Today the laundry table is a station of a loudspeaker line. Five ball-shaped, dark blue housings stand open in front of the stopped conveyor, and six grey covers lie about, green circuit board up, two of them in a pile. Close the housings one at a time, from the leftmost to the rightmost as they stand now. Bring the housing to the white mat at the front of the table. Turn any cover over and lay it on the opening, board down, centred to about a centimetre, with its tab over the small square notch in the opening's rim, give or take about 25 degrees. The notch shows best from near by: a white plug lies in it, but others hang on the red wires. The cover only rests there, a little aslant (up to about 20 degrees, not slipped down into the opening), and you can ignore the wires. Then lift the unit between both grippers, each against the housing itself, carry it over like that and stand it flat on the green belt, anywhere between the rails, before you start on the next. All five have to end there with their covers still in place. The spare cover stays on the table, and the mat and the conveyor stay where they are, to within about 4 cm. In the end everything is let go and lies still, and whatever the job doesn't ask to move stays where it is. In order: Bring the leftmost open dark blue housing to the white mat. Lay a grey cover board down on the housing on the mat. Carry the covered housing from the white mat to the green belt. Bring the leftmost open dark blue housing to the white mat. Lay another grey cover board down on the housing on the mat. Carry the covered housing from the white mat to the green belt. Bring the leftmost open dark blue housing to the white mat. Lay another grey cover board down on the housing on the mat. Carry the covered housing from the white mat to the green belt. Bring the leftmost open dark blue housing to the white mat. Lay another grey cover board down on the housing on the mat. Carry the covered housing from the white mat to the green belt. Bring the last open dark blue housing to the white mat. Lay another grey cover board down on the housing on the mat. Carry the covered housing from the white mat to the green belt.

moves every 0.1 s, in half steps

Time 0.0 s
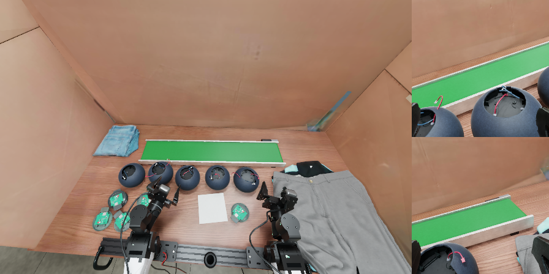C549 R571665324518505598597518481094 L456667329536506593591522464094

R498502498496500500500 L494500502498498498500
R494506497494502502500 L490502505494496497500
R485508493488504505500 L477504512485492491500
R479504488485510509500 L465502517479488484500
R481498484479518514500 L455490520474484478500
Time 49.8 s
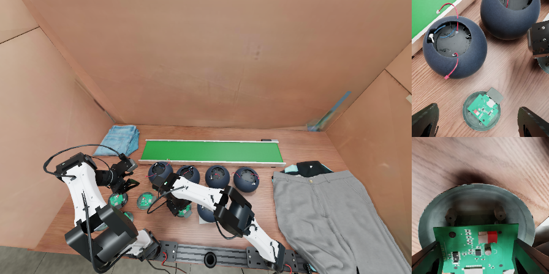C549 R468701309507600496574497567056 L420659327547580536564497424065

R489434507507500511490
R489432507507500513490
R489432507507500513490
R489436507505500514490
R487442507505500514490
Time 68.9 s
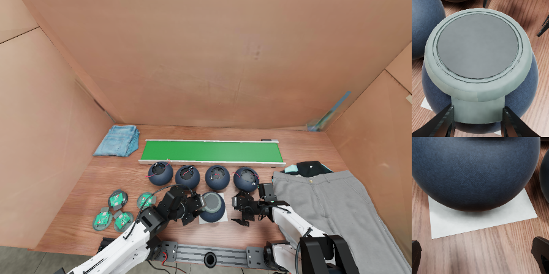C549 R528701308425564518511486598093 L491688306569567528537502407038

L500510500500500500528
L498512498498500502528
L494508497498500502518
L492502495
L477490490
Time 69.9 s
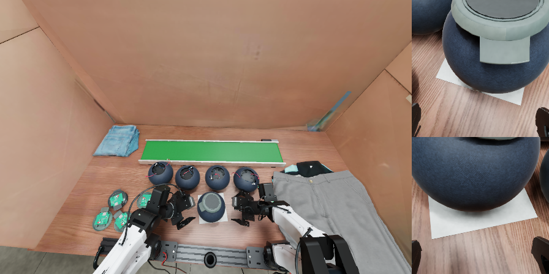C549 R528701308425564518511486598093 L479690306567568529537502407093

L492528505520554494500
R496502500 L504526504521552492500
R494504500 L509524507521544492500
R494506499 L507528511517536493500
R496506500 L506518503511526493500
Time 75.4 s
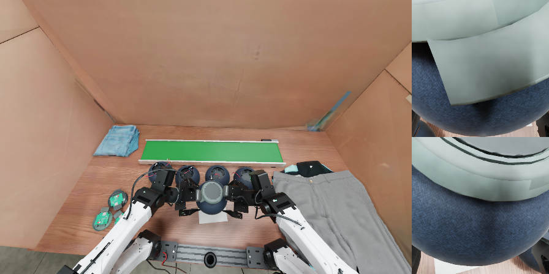C549 R516673310426563521512482598093 L489673311576563514504517401094

R458412483507478532500 L539418483508520471500
R456412484507478534500 L539418483508520471500
R458414483507478534500 L539420483508520471500
R458414483507478532500 L539420483508520471500
R458414483507478532500 L539420483508520471500
R455416490507478532500 L537422489508520471500
R452420496505478532500 L536424495506520471500
R443424517503476532500 L530428518504520472500
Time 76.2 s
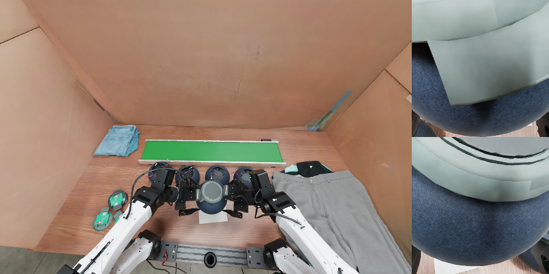C549 R515673311426564521512482598094 L489672312576564513504516401094

R437428535500476530500 L523432538502518472500
R430428552501476532500 L519430555504518470500
R427424558503476532500 L517426565507518467500
R430420548505476534500 L521424556509518467500
R428418550507476534500 L521422558511518465500
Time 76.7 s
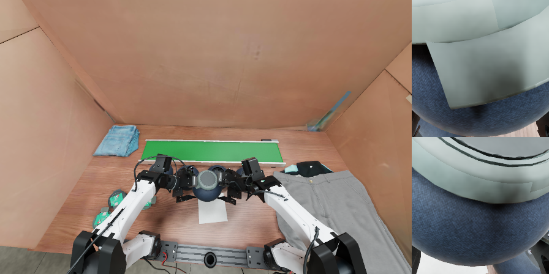C549 R510674324426565519512485598094 L484674325575565512505512401094

R424416554507474534500 L519420563511518465500
R422416555507474534500 L519422565511518467500
R422418555507474534500 L520422569513516467500
R420418557507474534500 L520424571513516467500
R420418553507472534500 L522426568513516465500
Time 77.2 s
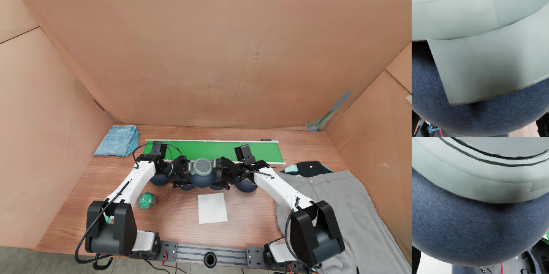C549 R505673338425564518512485598094 L479672339575565513506513401094

R418420553507472534500 L522428570513516467500
R416420553507472534500 L522430572513516467500
R418422547507472534500 L524432566513516467500
R417424545505472534500 L526436566511516467500
R415426545505472532500 L526438570511514469500
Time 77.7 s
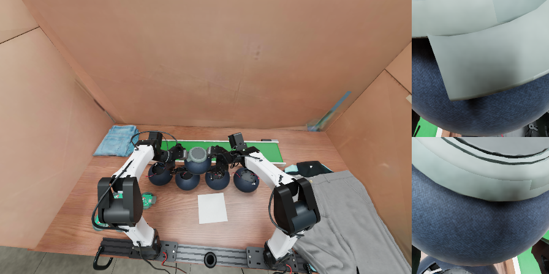C549 R499672356424562518511485598094 L472672357576563514507514401094

R417428541505472532500 L528440566511514469500
R415434541505472532500 L528446566511514469500
R411440541505472532500 L528452570511514469500
R413442535504472530500 L532456566513514469500
R412452531502472528500 L533464563512514471500
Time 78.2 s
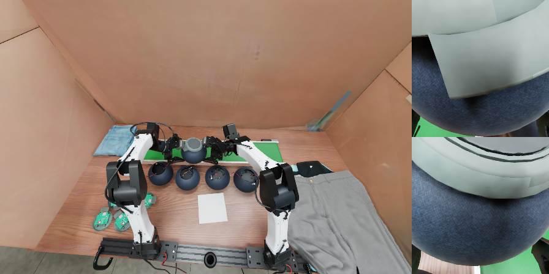C549 R493674372423561518510484598094 L467673372577562515508514401094

R410456532502472528500 L534468565510514471500
R410456528502472530500 L535470563512514471500
R408466524500472528500 L537478563510516471500
R406470524500472528500 L537482563510516471500
R411464513502472528500 L542474553512514473500
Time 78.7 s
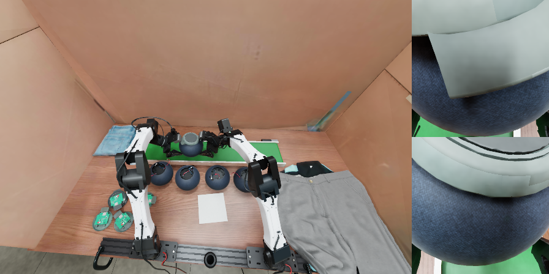C549 R488681386422560517510485598094 L461680387577562515508513401094

R410468505500472526500 L546478546510514473500
R410470503500472526500 L546480546508514473500
R412476499502474526500 L550486542512516473500
R417484487502474526500 L555494530512516473500
R421486470500474524500 L559496511510514473500
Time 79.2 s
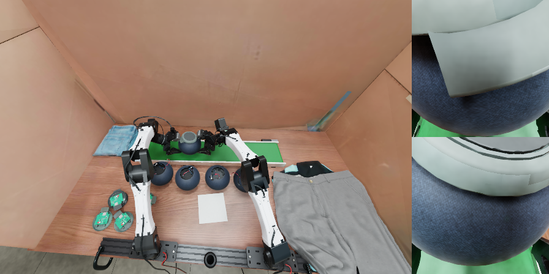C549 R485689394422560515509488599094 L459688394578562513508510401094

R425484464502474524500 L561494505510514475500
R429484464504474522500 L558492499510514477500
R434494457500476520500 L558502493506514479500
R445504460497480514500 L547508490503512484500
R457506463495484512500 L537510491501512488500
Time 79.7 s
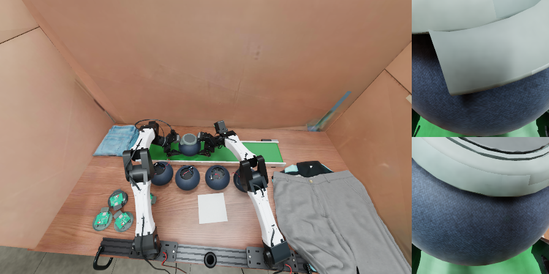C549 R485693395421560515509487599094 L458693395578561514509511401094

R472498478499488508500 L522502494503510492500
R487500487498492504500 L506502500504506498500
R505494492499498508500 L490496501504504500500
R522488496499502512500 L476490502504502504500
R539478489496506520500 L466474501502496506500
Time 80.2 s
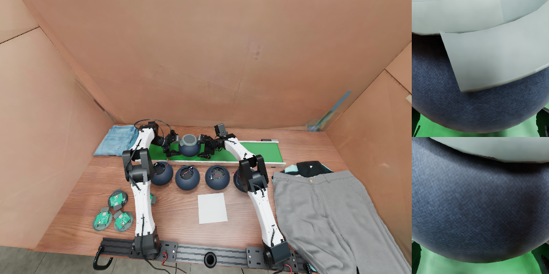C549 R485699393420558513509490599094 L457692394578562512508510401094

R549446484496508530500 L462462499503490510500
R551430486499508532500 L459454493501478514500
R543434484496506530500 L458446483499468518500
R515458489496502522500 L462442477496458520500
R494480495493500517500 L462448473492452521500
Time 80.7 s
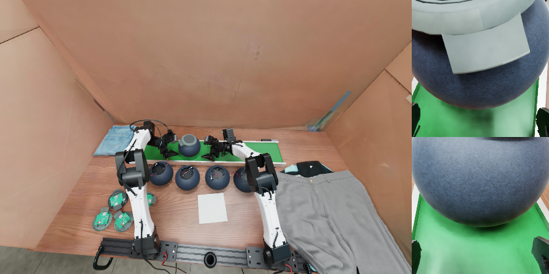C549 R491695391413546518516492598094 L453688390571567521521509403094

R492480501497498510500 L468466481489462517500
R490488505497498506500 L471480486489468515460
R489496507 L473488492493474513460
R485500509 L475488492495476512470
R481504512 L477478494499480512488
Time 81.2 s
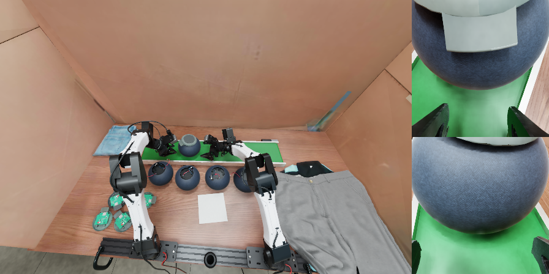C549 R490694391412544518516493598094 L450687387562574527537503407046

R481510512 L480472498503482512495
R483510513 L482474498503482512500
R483508515 L484476497503484512500
R487504515 L484478497503486510500
R491502513 L486478501505490508500
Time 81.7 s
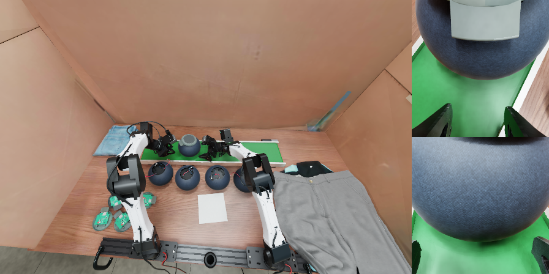C549 R487696392412544516516495599094 L449686385557576530544502410043

R495500512 L486478503505494508500
R495498512 L488478505507496507500
R497498512 L488476505509498507500
R497498512 L490476505508498505500
R497500508 L492478505506498505500
